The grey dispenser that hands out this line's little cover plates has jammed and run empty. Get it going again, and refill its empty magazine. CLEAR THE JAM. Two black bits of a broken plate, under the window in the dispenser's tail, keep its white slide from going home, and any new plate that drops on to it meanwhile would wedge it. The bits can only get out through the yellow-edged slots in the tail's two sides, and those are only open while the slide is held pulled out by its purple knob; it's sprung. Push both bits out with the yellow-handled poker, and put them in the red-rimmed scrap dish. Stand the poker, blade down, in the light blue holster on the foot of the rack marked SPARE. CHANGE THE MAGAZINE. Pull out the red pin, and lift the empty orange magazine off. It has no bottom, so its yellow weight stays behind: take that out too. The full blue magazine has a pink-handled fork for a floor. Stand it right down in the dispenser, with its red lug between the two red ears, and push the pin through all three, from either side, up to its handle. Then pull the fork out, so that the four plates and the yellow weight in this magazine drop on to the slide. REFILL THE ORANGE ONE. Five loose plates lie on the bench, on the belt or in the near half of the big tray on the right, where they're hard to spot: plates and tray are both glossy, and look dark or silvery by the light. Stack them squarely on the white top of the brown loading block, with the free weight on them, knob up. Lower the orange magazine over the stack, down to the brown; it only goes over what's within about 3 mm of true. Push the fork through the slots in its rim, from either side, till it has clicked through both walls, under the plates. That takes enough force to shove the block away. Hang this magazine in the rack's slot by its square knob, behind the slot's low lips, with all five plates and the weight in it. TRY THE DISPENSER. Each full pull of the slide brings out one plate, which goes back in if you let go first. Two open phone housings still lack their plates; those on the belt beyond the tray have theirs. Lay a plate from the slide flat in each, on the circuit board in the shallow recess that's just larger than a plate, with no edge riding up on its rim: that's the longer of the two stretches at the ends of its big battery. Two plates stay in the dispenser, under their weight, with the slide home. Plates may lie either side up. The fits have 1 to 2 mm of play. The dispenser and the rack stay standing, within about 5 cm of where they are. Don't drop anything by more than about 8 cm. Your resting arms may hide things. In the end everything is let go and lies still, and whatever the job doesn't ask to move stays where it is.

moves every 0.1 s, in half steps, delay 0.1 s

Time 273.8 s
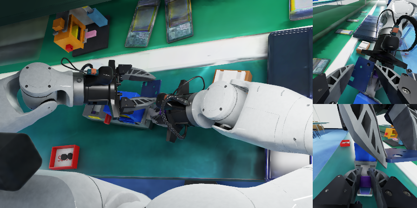C555 R403693341413541526528499596018e519634283 L413677350575565511512503401050e303610298

R502504500 L509520600519504514490e538554545
R502504500 L511518620520500516490e549562550
R502504500 L512516633518494519490e561568553
R502504500 L512514637514488517490e573570552
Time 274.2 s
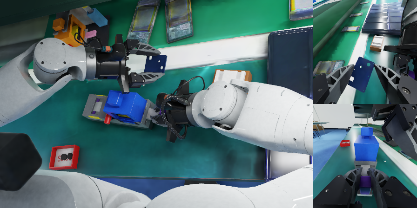C555 R403693341413541526528499596018e519634283 L415681370567571519508518402050e311621307

R502504500 L510514636507480515490e582570547
R502504500 L507520624501474514490e590566542
R502504500 L507528604493472511490e596560536
R502504500 L509538580485472507490e597554528
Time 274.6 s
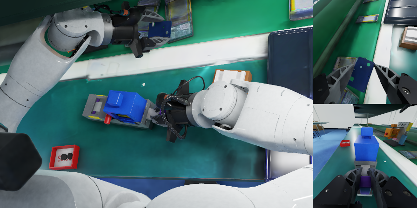C555 R403693341413541526528499596018e519634283 L416685399553579531520524405050e330635317

R502504500 L513546553478472504490e596546520
R502504500 L517552529476472502490e590538514
R502504500 L519552508474476502490e581530507
R502504500 L522548494476482502490e569522504
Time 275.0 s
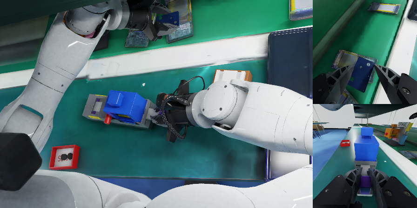C555 R403693341413541526528499596018e519634283 L419695407544585528537511408050e347643321

R502504500 L521538490480486500490e552514501
R502504500 L513526491486492499490e530508501
R502504500 L506512495494496501490e512504499
R502504500
